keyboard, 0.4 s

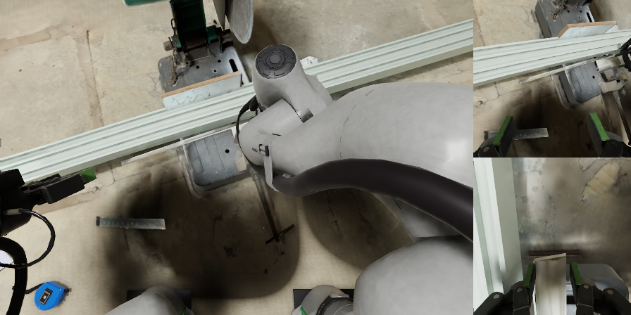R 113 730 352, 15 98 15, 31 10 -95, 47. L -314 532 141, 34 74 58, 91 -42 1, 90. Camera 828, 0 95 32, 100 0 0

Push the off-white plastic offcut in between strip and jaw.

R> d36 f3 w11 k1 j5
